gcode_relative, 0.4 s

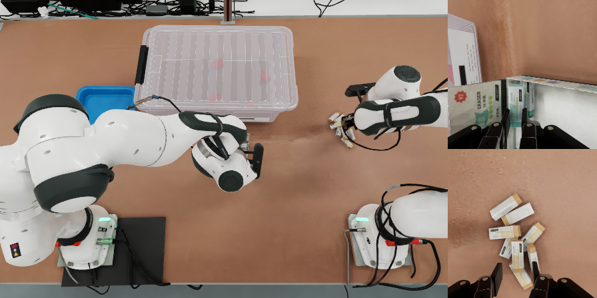R 363 -473 73, 0 0 -100, 13 -99 0, 42. L 295 -19 46, 59 -8 -80, -80 10 -60, 18. Camera -82 21 1040, 35 1 -94, 0 -100 -1

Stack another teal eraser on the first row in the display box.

T1 G91 G1 X-0.1 Y0.4 Z0.0 A0.0 B0.0 C0.0 S42.1
T2 G91 G1 X-0.5 Y-0.2 Z0.3 A0.0 B0.0 C0.0 S0.0
